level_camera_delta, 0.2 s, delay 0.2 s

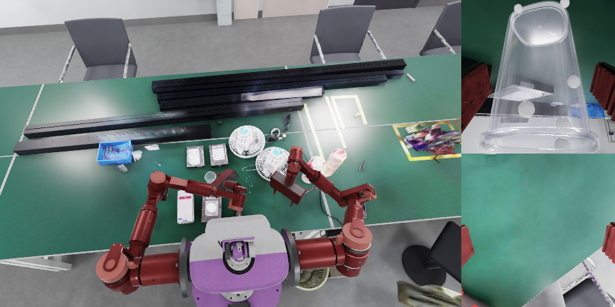R 248 1192 429, 2 100 -7, 76 -6 -64, 91. L -121 1249 557, -51 71 48, -68 0 -73, 70. Camera 1300, -1 87 50, 100 1 0

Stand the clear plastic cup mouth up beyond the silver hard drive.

R500500500500500500501 L506492493500500500510
